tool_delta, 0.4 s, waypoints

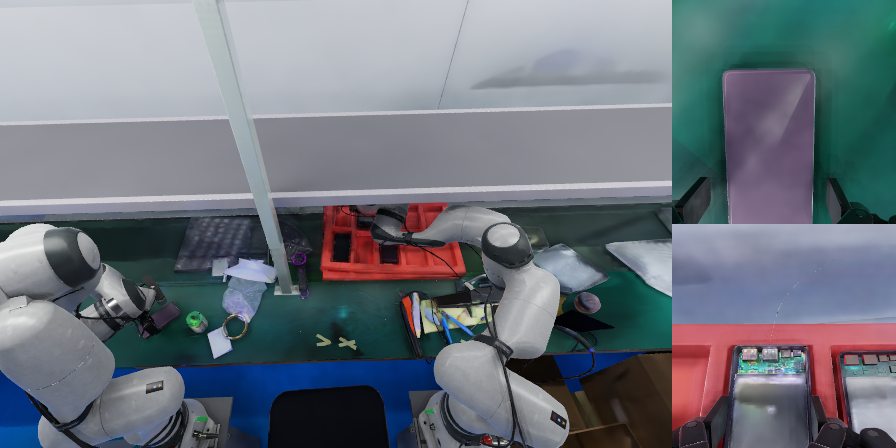R 115 1051 902, 4 84 54, 100 0 -7, 65. L -659 1092 427, 1 100 0, 69 0 -72, 89. Camera 1104, -1 78 62, 100 1 0

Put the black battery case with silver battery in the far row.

R500500500500500500460 L500502500500500500501
